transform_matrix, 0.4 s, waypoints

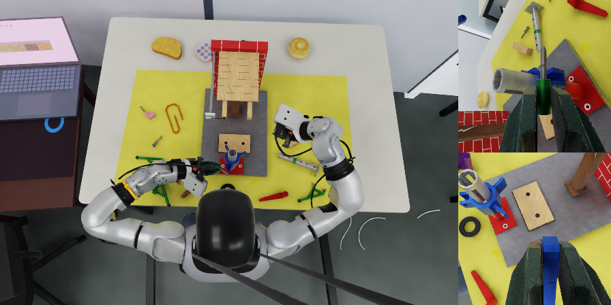R 305 -143 224, 28 58 -77, 91 -42 1, 10. L 215 27 161, 19 -87 -46, -56 29 -78, 10. Camera -5 0 1024, 30 -1 -96, 0 -100 1
right matrix: 0.312 0.909 0.277 0.305 0.701 -0.417 0.579 -0.143 0.641 0.013 -0.767 0.224; gripper: 0.010
left matrix: -0.810 -0.555 0.188 0.215 -0.401 0.291 -0.869 0.027 0.428 -0.779 -0.458 0.161; gripper: 0.010

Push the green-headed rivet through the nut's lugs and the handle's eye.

right matrix: 0.056 0.991 0.119 0.262 0.835 -0.112 0.539 -0.110 0.547 0.069 -0.834 0.227; gripper: 0.000
left matrix: -0.943 -0.281 0.177 0.246 -0.273 0.353 -0.895 0.065 0.189 -0.892 -0.410 0.174; gripper: 0.000
